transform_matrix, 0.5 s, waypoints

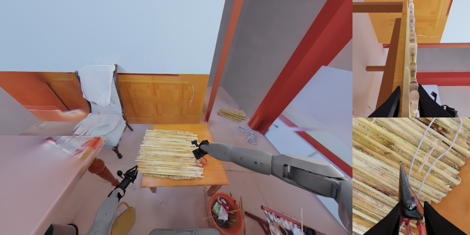R 584 -117 52, 23 11 -97, 43 -90 0, 30. L 503 373 12, 90 -43 -1, 1 0 100, 22. Base. Camera 154 61 827, 77 0 -64, 0 -100 0
right matrix: 0.874 0.430 0.226 0.584 0.416 -0.903 0.107 -0.117 0.250 0.001 -0.968 0.052; gripper: 0.030
left matrix: 0.429 0.007 0.903 0.503 0.903 0.001 -0.429 0.373 -0.004 1.000 -0.006 0.012; gripper: 0.022
base: 0.000 0.000 0.000

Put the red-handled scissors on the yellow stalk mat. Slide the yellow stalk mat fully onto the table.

right matrix: 0.875 0.427 0.227 0.613 0.415 -0.904 0.104 -0.062 0.250 0.004 -0.968 0.049; gripper: 0.000
left matrix: 0.431 0.006 0.902 0.557 0.902 0.001 -0.431 0.363 -0.004 1.000 -0.005 0.013; gripper: 0.000
